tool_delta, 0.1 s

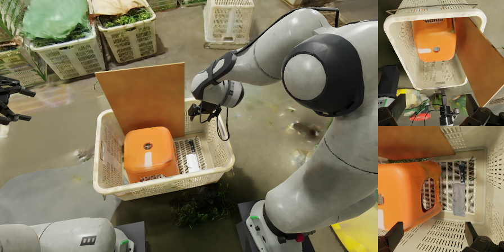R 53 780 539, -30 95 -6, 94 31 17, 88. L -507 489 391, 62 75 22, -19 -13 97, 87. Camera 1205, 0 84 54, 100 0 0

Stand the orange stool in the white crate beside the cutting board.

R503498499501500500499 L500500500500500500501
